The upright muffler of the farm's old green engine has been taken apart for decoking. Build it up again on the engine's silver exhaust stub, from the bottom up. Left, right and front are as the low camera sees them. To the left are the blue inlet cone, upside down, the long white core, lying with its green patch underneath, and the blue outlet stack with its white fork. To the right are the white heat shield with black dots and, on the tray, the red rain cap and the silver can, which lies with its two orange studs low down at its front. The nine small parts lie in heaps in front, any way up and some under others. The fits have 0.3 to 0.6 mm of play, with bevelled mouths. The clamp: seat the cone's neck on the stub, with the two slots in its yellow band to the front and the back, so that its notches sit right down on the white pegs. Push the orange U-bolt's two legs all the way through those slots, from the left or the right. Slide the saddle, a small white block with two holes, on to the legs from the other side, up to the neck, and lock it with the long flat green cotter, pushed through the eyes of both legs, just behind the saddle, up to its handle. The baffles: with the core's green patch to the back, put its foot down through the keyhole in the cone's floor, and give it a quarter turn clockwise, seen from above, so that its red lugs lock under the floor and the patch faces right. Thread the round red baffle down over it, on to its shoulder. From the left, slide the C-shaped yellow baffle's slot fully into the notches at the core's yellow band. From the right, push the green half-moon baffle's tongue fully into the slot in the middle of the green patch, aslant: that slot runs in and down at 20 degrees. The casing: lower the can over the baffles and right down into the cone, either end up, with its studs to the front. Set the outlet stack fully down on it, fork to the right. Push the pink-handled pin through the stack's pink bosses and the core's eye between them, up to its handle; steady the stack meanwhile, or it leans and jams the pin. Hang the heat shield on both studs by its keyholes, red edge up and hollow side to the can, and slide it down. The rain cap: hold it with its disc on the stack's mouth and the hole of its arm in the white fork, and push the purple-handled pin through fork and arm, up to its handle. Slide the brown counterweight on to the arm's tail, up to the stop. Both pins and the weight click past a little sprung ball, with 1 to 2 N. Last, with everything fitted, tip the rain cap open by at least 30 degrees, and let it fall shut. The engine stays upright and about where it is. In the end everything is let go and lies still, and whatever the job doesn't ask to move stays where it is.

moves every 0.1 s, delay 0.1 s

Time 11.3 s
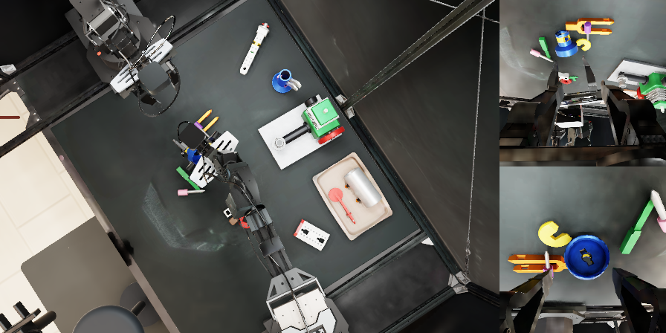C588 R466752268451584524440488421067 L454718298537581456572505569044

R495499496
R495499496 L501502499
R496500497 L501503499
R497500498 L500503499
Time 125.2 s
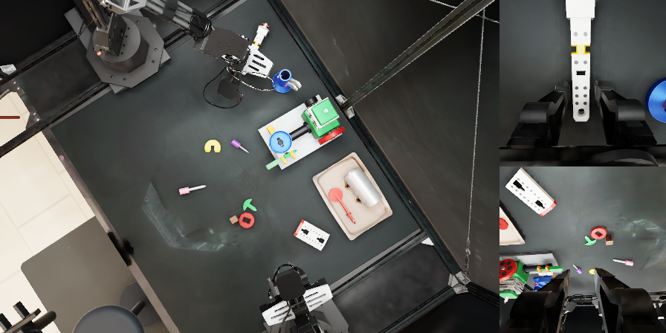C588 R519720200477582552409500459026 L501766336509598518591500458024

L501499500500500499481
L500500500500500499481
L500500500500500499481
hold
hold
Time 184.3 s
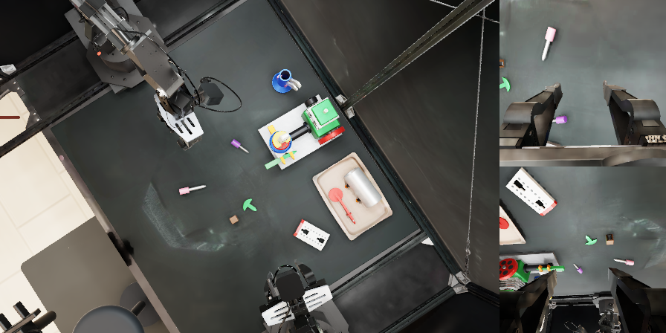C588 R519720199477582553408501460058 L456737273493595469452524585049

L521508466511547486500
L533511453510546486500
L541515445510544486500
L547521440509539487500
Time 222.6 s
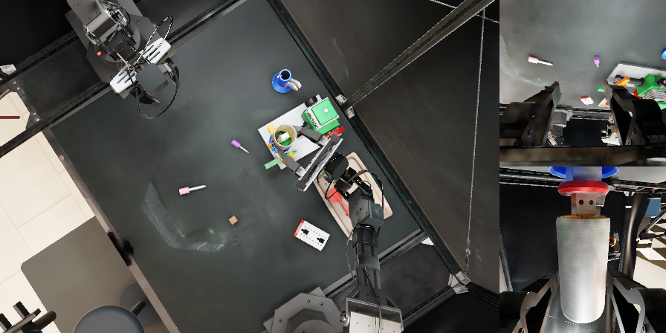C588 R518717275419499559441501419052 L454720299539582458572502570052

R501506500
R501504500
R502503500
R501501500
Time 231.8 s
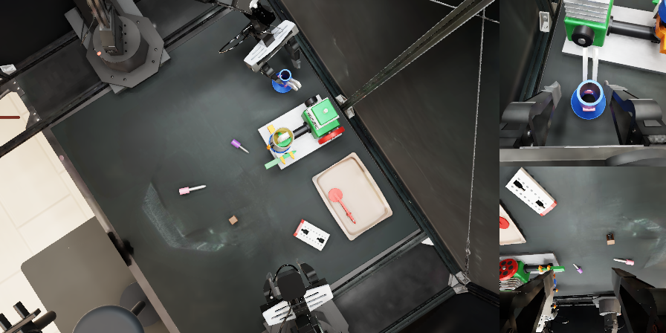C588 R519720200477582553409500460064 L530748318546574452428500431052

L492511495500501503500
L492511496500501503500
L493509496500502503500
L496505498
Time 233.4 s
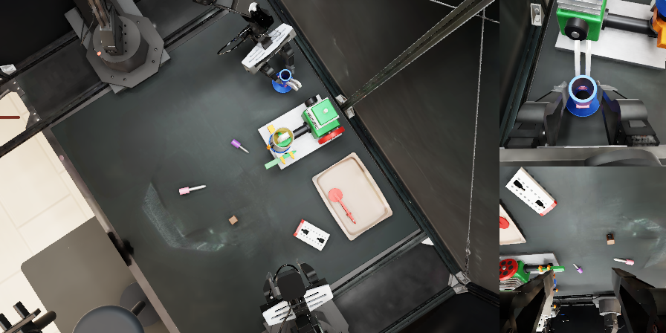C588 R519720200477582553409500460064 L527751317544576452427498431031

L502468495
L505455492499502498490
L507439480498506495490
L506430471498509494490
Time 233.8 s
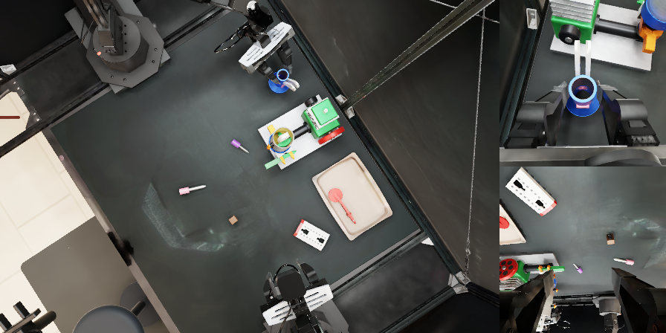C588 R519720200477582553409500460064 L525742314540577450426495433031

L501422463498510494490
L495419460498511495490
L488417462499511496490
L483417466500509496490
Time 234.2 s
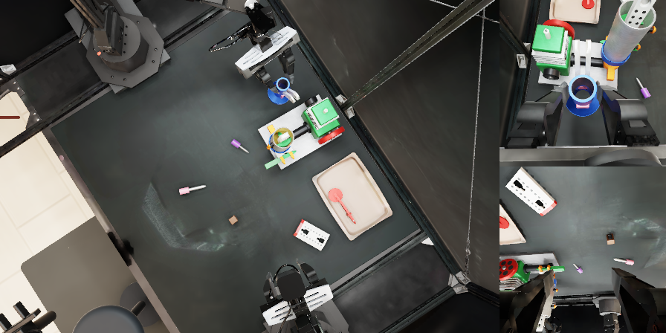C588 R519720200477582553409500460064 L521718300534575443418494443031

L478421472502507496490
L475424477502506496490
L481441485502504496490
L488456492501502496490
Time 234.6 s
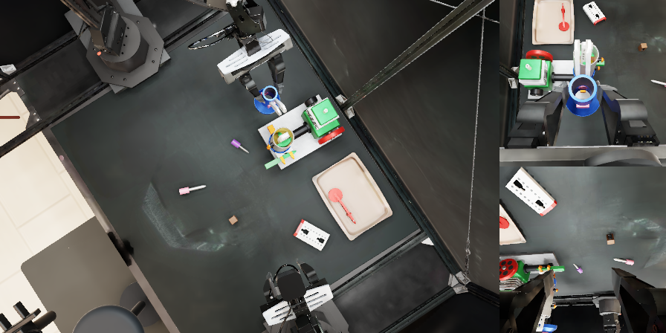C588 R519720200477582553409500460064 L512697291529577443413495450031

L497473497500500496490
L502480500499500496490
L504484500499499496490
L504486500499499497490
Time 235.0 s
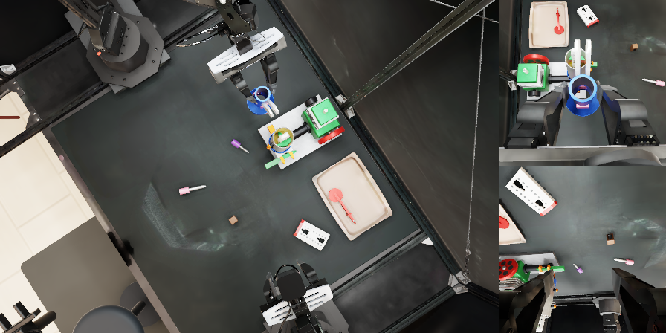C588 R519720200477582553409500460064 L510694291529577443413496451031

L505485500499499496490
L505486499498499497490
L503489499499500497490
L502493500
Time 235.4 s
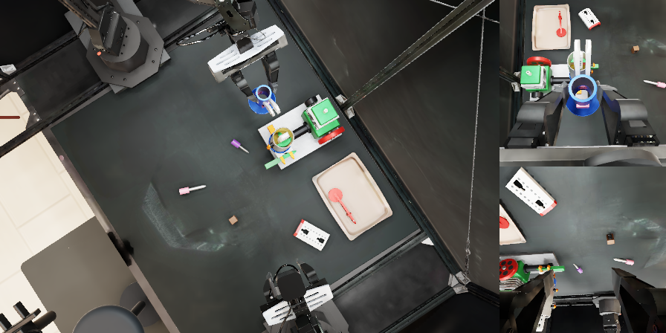C588 R519720200477582553409500460064 L511691291531576443413498451031

L501496500
hold
hold
hold
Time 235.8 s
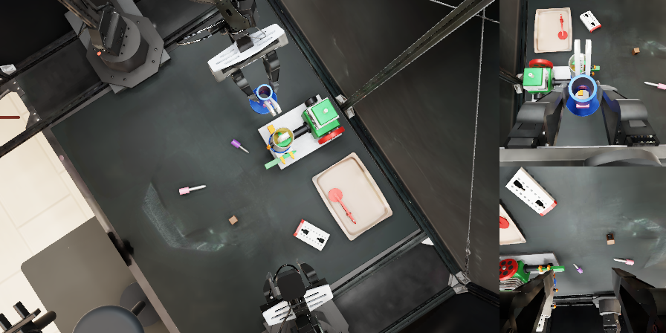C588 R519720200477582553409500460064 L511690291531576443413499450031

hold
L506500492
L512501483
L518505472
L521507466
L522507466
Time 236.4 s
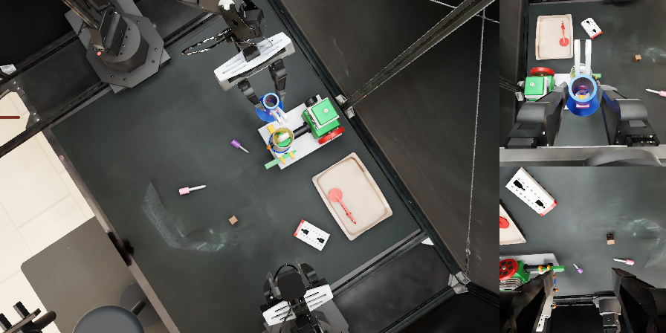C588 R519720200477582553409500460064 L516689283532575442413499451031

L522507468
L518508475
L513510480
L508512489
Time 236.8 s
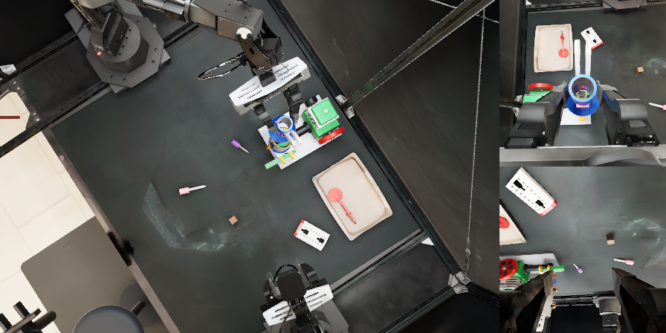C588 R519720200477582553409500460064 L522690274532575442413499451031

L505515494
L503517498
L501521499
L499520500
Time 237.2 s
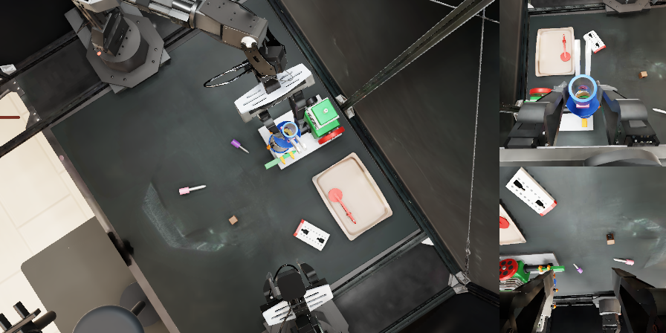C588 R519720200477582553409500460064 L524692272533574442413500450031

L498517499
L498514500
L497513500
L498512500
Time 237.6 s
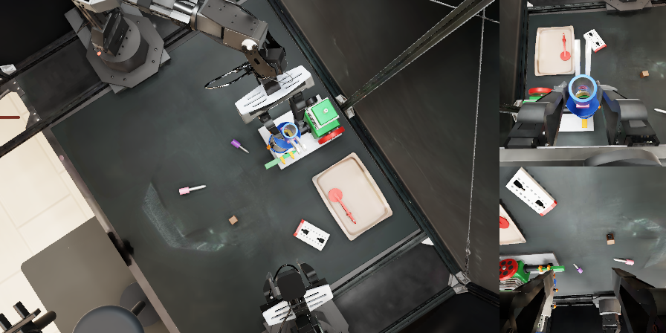C588 R519720200477582553409500460064 L524694272533574442413500450031

L498511500
L498511500
L498510500
L498515500
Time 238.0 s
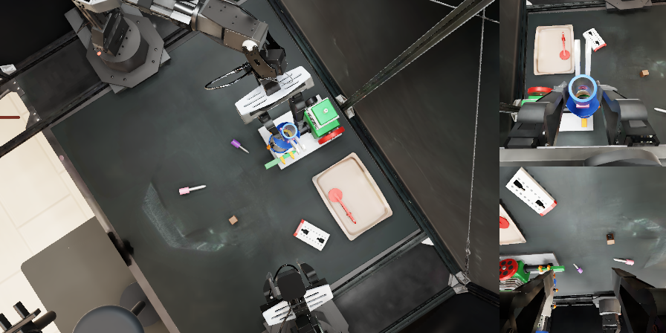C588 R519720200477582553409500460064 L524695272532575442413499450031

L499519500
L500514500
L500513501500499500490
L500512501
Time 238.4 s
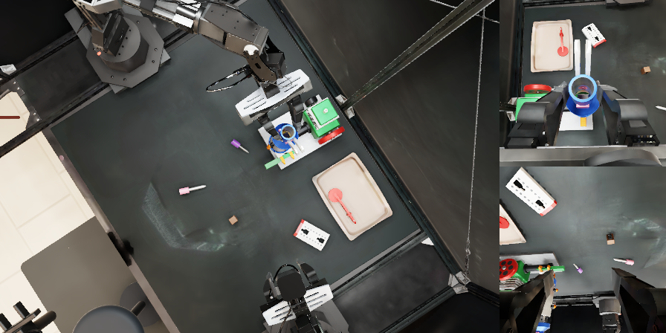C588 R519720200477582553409500460064 L523700272532575443413499450031

L500512501
L499509501
L500508501
L499508500
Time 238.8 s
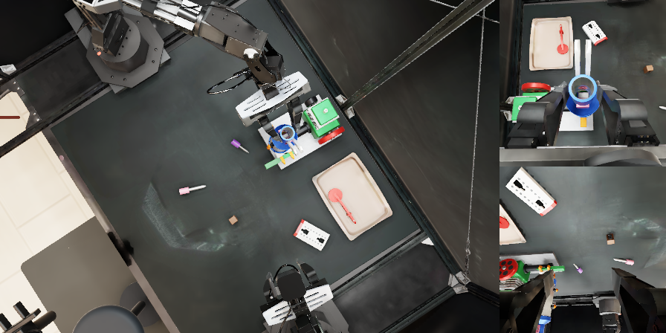C588 R519720200477582553409500460064 L523704272532575443413499450031

L500508500
L500506500
L499506501
L500504501
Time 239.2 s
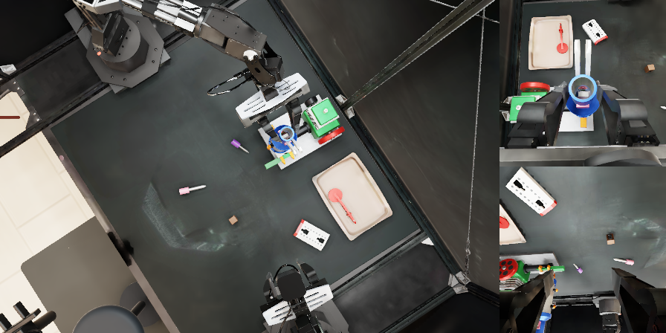C588 R519720200477582553409500460064 L523706272532575443413499450031

L500503500
L500503501
L500503501
L500503501
L500503501
L500503501
L499502501
L500502501
L500502501
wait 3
R493493508498495495474
R486486517497489491474
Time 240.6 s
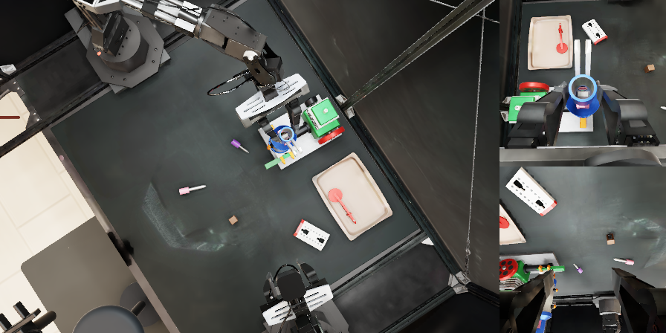C588 R519719200477582552409501459053 L523706272532575442413499450031

R477483528495483486485
R471481534494480483500
R465486538493478482500
R462490539493477482500
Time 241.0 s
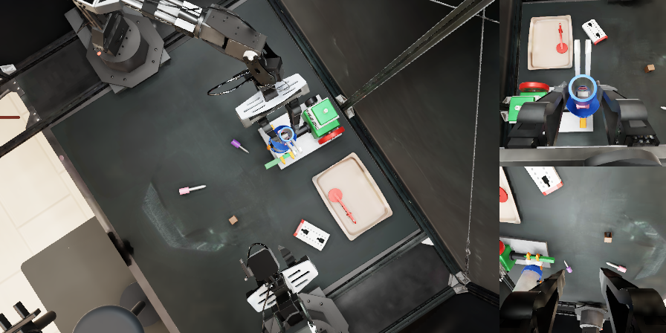C588 R509714211483590540422513438039 L523706272532575442413499450031

R459496540494478483500
R456501539494477484500
R454508537493477484500
R452514535493477484500
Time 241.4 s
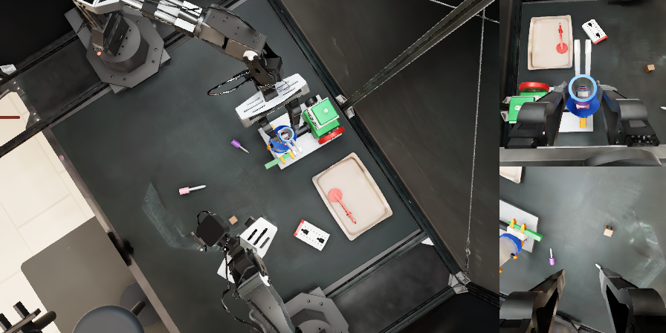C588 R494716226494596527447520418039 L523706272532575442413499450031

R451521531493477485500
R450525528492476485500
R451532523492476486500
R451536520492477486500
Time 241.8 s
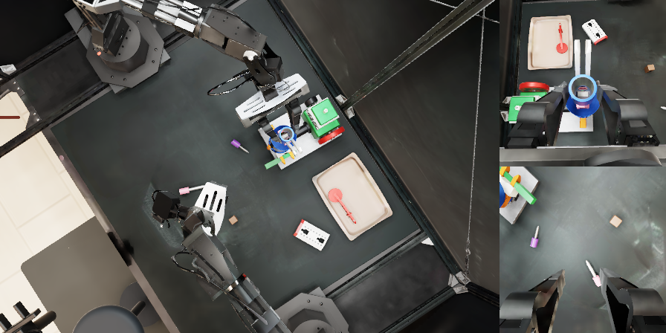C588 R477728237507599515477517404039 L523706272532575442413499450031

R453541515492477486500
R455545511491477487500
R459545505492478488500
R464544501492480489500
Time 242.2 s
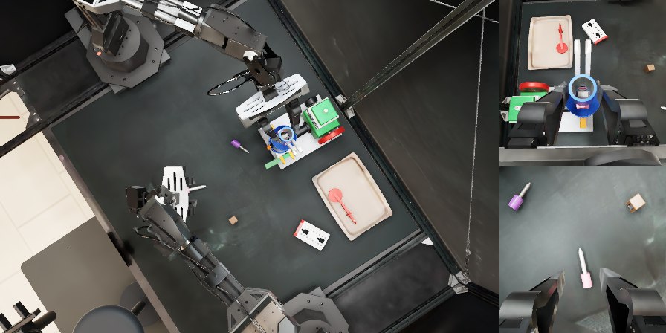C588 R462749241522597506507505400039 L523706272532575442413499450031

R475528498495485493500
R483514498497490496500
R491497500500495499500
R496490500
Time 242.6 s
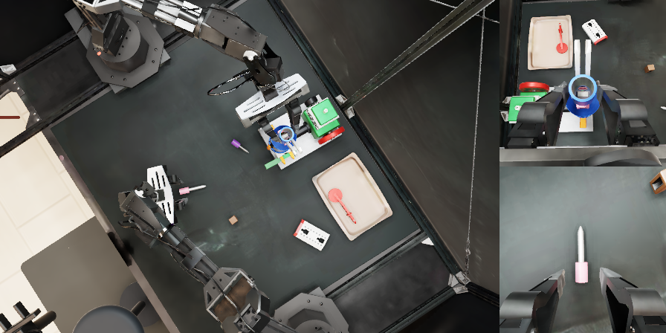C588 R456761241530595503520497402039 L523706272532575442413499450031

R497485501
R498485500
R497485500
R497485500
R497485500
R498486500
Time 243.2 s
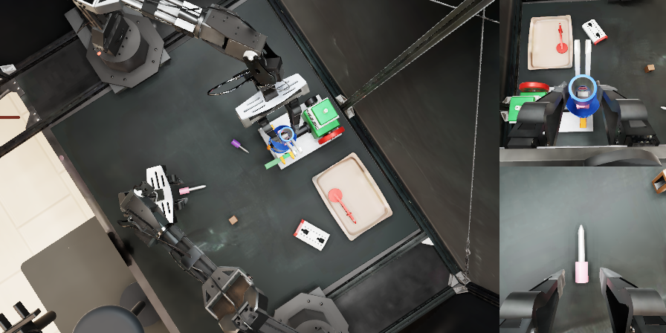C588 R456761241530595503521497402039 L523706272532575442413499450031

R498488501
R499493501
R500497500
R501499500
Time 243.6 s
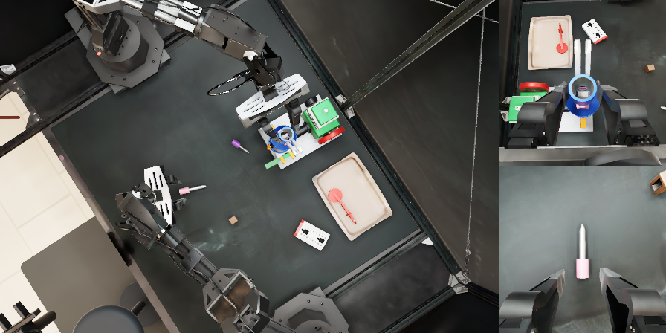C588 R455758241529596505521498402039 L523706272532575442413499450031

hold
hold
hold
hold
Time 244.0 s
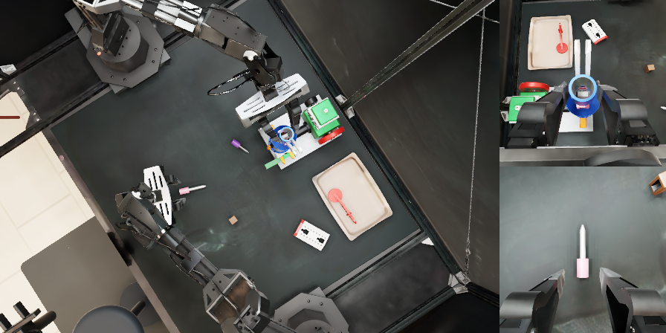C588 R455758241528596505521499402039 L523706272532575442413499450031

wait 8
R501505501
R502512502
R501510501
R502512501
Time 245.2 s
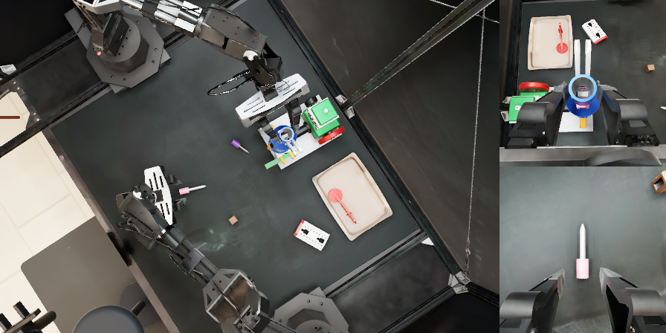C588 R455759241528596505522499402039 L523706272532575442413499450031

R503514501
R503515502
R503513501
R503513501
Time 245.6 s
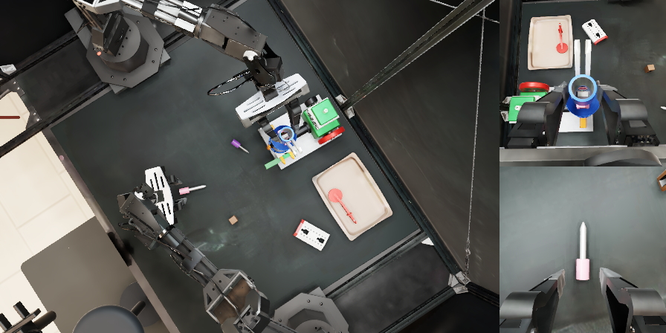C588 R455761241527596506523499403039 L523706272532575442413499450031

R504516501
R505517501
R505516501
R505515500499502498500
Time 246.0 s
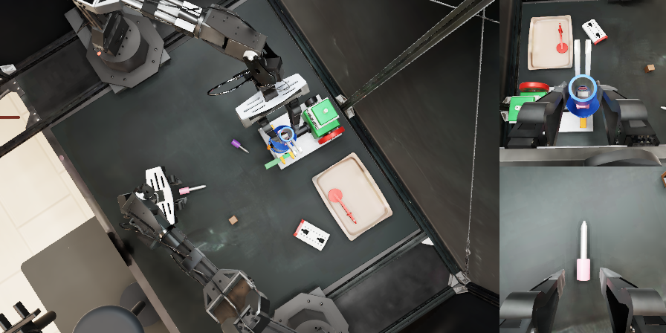C588 R455763241526596506523500403039 L523706272532575442413499450031

R505516500498502498500
R505515500498502498500
R504514500499502498500
R504512500
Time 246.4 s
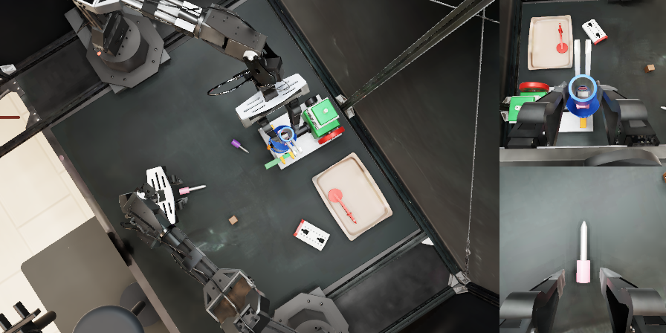C588 R455763241527596506523500403039 L523706272532575442413499450031

R504512500
R504512500
R504512500
R503509500
